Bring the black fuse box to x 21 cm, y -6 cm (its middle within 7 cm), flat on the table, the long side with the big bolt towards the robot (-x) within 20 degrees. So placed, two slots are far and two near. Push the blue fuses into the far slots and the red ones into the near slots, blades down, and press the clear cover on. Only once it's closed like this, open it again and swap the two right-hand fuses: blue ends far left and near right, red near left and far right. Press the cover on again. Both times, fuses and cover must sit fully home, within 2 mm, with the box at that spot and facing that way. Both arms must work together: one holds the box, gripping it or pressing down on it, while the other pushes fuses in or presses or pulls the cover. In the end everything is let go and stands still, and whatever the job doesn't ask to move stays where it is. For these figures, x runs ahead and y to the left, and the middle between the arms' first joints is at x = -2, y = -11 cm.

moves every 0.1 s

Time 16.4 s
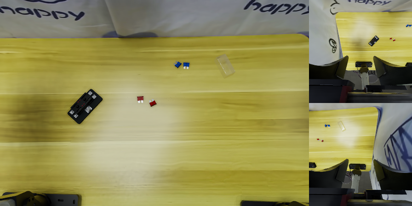C577 R590582281499590544600502498087 L414581286502589545600498498087

L509508509498500498460
L518516518496500497460
L525523526495500495461
L521520523496499496484
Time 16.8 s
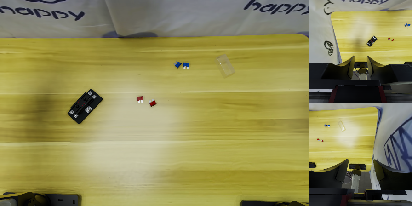C577 R590582281499590544600502498087 L419586291505591541600496496038

L521519521497497496491
L525518521497497496500
L531522523496497496500
L524519519496497496500
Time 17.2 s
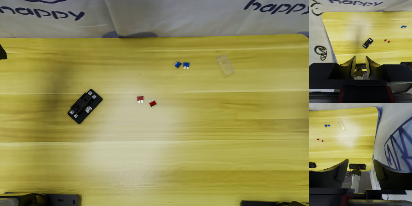C577 R590582281499590544600502498087 L427592297509592537600492497033

L524521517496496497500
L526521515496496497500
L533525517495497497500
L526522513496498497500
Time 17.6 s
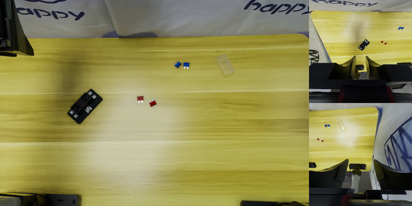C577 R590582281499590544600502498087 L435599301511594533599490498033

L526523512496497497500
L528523510496496498500
L535526511495497498500
L528523509495497498500
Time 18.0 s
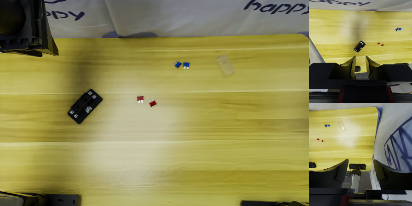C577 R590582281499590544600502498087 L444605304512595529599488499033

L526525507495497499500
L528525505496496499500
L535529504495497499500
L528524503495497499500
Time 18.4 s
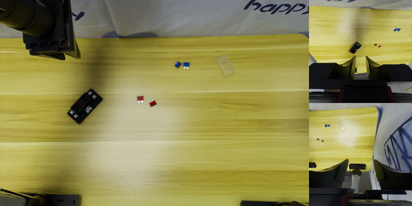C577 R590582281499590544600502498087 L453613305513596525599487500033

L527525502495497500500
L527526500495496500500
L534530498494497500500
L527526498495497500500
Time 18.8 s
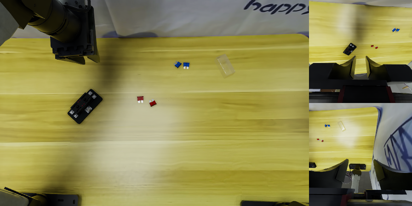C577 R590582281499590544600502498087 L462620305513597521599486502033

L526527497495497501500
L527527495495496501500
L533531493495497501500
L526527492495497501500
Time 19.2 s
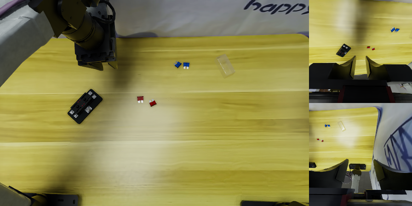C577 R590582281499590544600502498087 L471627304512598517599487503033

L524528491495497502500
L524528491495496502500
L530533488495497502500
L524528488495497502500
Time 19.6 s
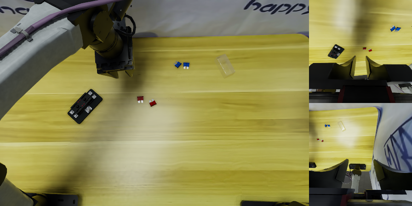C577 R590582281499590544600502498087 L480635301511598514599488505033

L522529487495497503500
L518527489495496503500
L518528488495497503500
L513524488495498503500
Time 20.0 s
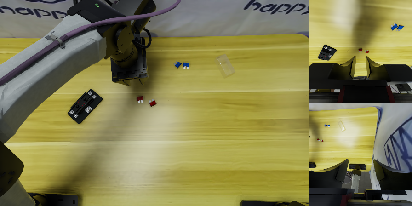C577 R590582281499590544600502498087 L486641298510599511599489506033

L508521489496498504500
L505519491496498504500
L502520491495498504500
L500521491494499505500
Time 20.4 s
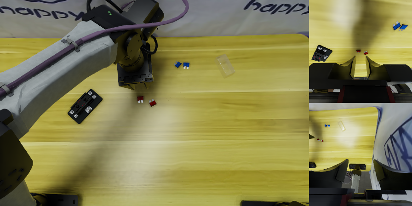C577 R590582281499590544600502498087 L488645297509599510599491507033

L498520491494499505500
L498515492495499504500
L498513492496499504500
L498513492496499504500
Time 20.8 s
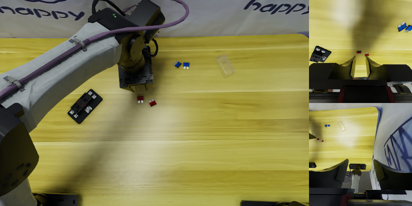C577 R590582281499590544600502498087 L488648297507599508599492508033

L497515491495500504500
L497517490495500504500
L497514491495500504500
L497511491496500504500
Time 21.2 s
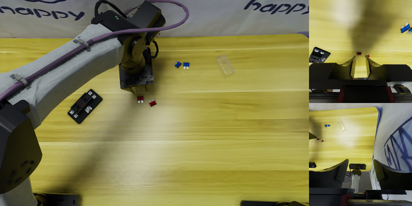C577 R590582281499590544600502498087 L488650297506600507599493509033

L497509492496500503500
L498508492496500503500
L498508492496500503500
L498507492497500503500
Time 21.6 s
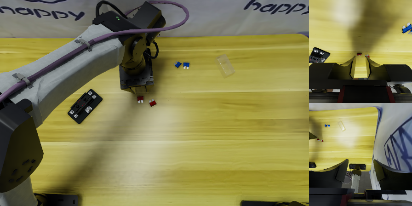C577 R590582281499590544600502498087 L488651296506600506599494509033

L498506493497500503500
L497503494498500502500
L497502495498500502500
L496501496
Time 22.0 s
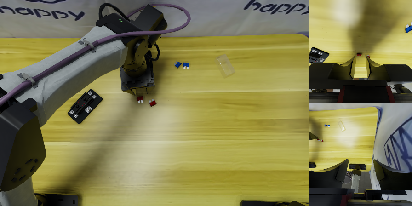C577 R590582281499590544600502498087 L488652296505600505600495508033

L497501496
L498501497
L498500498
hold
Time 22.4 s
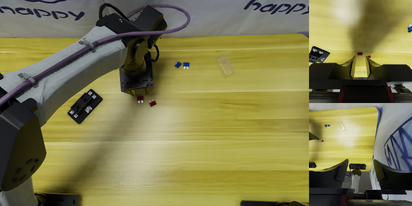C577 R590582281499590544600502498087 L487652295504600504600496509033

hold
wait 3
L500504500499500501500
L499508499498500501500
L499510498
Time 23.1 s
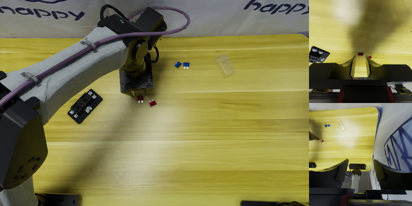C577 R590582281499590544600502498087 L487654294502600502600498509033

L499509498498500501500
L500508499498500501500
L501507501
L501506501499500501500
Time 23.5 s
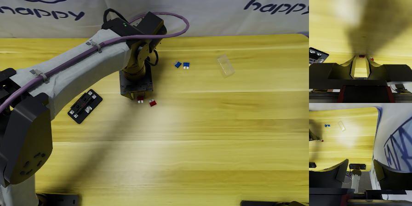C577 R590582281499590544600502498087 L486657293500600499600500509033

L501504501
L502502502
L501502502
L501502502
L502502502
L501502502
L501502502
L501502502
L501502502
L502502502
L504496503501501499500
L507491504503502498500
L507492503503502498500
L506493503502502498500
L506493503502502498500
L506493503502502498500
L506493503502502498500
L507493503502502498500
L506493503502502498500
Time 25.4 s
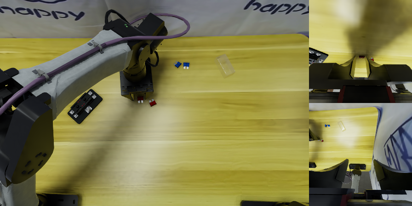C577 R590582281499590544600502498087 L487657292500600499600500508033

L505493504502502498500
L503494506502501498500
L501494506
L500496504
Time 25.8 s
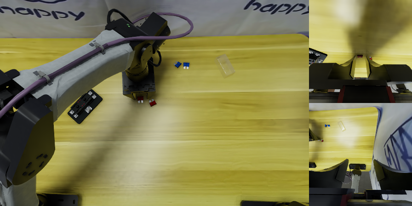C577 R590582281499590544600502498087 L488657293501600500600499506033

L499497502
L500497502
L500497501
L501497501
L500498501
L500498501
L500498501
L500498501
L500498501
L500498501
L500498501
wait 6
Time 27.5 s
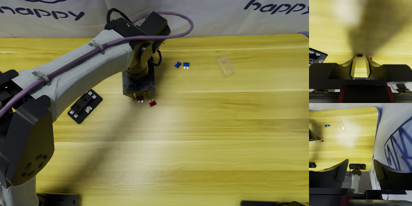C577 R590582281499590544600502498087 L488656293501600501600499506033

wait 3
L500503499
L499505499499500501500
L499507498
L498509498498499502500
L498510497
L498511497497500502500
L498511497497500502500
L498511497497500502500
L498511497497500502500
L498511497497500502500
L498511497498500502500
L498511497
L498510497
L499509497
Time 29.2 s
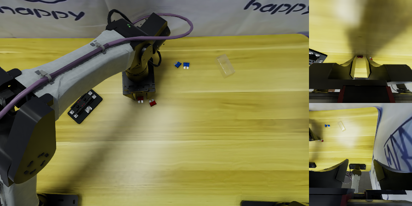C577 R590582281499590544600502498087 L488657293500600500600500506033

L500505498
L500504499
L500504499
L500504499499500500474
L500504498499500500474
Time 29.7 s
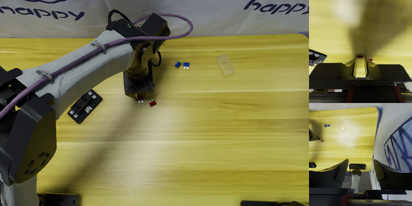C577 R590582281499590544600502498087 L488657293501600499600499506020

L499504499499500501484
L498504499499500501490
L498504499499500501490
L499504499499500501490
L499504499
L499504499
L498504499
L498504499
L499504499
L499504499
L498504499
L498504499
L502484503504500497490
L506463508509500494490
L520459511509499493490
L534456513510498493490
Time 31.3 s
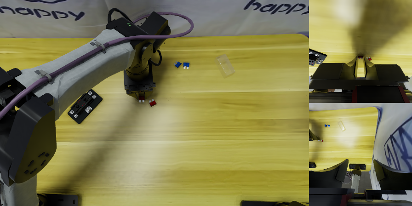C577 R590582281499590544600502498087 L489655294502600501600498506018

L541455515509497492490
L547466506506497495490
L545484495500496498490
L541496490497495501490
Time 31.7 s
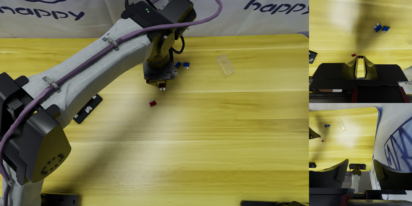C577 R590582281499590544600502498087 L505647299509599509599490507018

L537501487496495502490
L533497487497495501490
L528494488498495501490
L518492490498496501490
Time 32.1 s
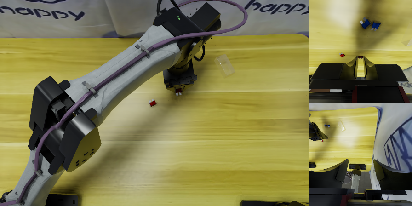C577 R590582281499590544600502498087 L516650296508600506599492510018

L510496492498496501490
L504501492498497502490
L502503493498498502490
L503504494498499502490
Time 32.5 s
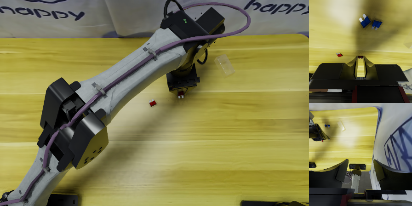C577 R590582281499590544600502498087 L516652295505600503599495513018

L503502495
L504500495499499501490
L503498495
L503500495499500501490
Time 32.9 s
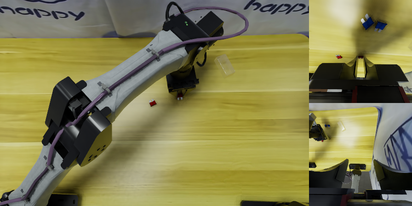C577 R590582281499590544600502498087 L516655295503600501599497514018

L503500495
L503498495
L504495496
L504492496
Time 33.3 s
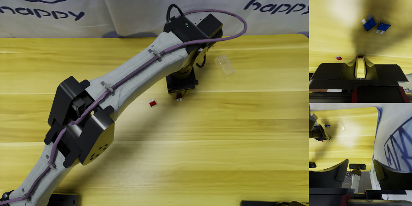C577 R590582281499590544600502498087 L516657294502600500599498514018

L504492496
L504492496
L504492496
L504492497
L503492498
L502492500
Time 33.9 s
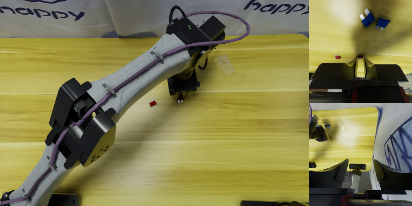C577 R590582281499590544600502498087 L517657293501600500599499513018

L501493501
L501494501
L501495502
L501495502
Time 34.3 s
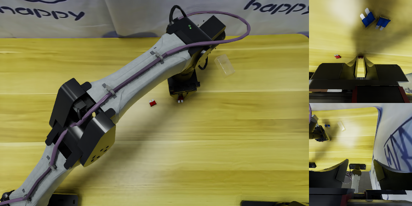C577 R590582281499590544600502498087 L517656293501600500599499513018

L501495502
L500496501
L500496501
L500497501
L500497501
L500497501
L500497501
L500497501
L500497501
L500497501
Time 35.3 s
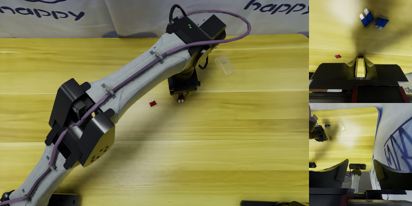C577 R590582281499590544600502498087 L517656293502600501599498513018

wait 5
L499505499499500501490
L498508499
L498510498498500502490
L498512498498500502490
L498513498498500502490
L498513498498500503490
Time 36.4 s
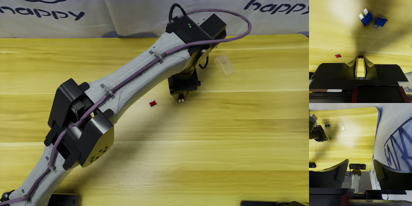C577 R590582281499590544600502498087 L517655293502600501599498513018

L498512498498500502516
L498512498498500502516
L498511498498500502513
L498511499
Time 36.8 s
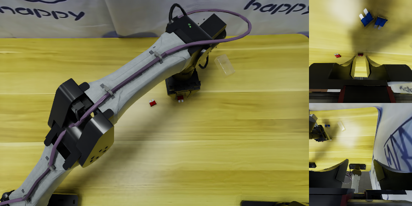C577 R590582281499590544600502498087 L517655293502600501599498513032

L500490503502499498500
L502469507506499494500
L496465511508492492500
L491464516509487489500
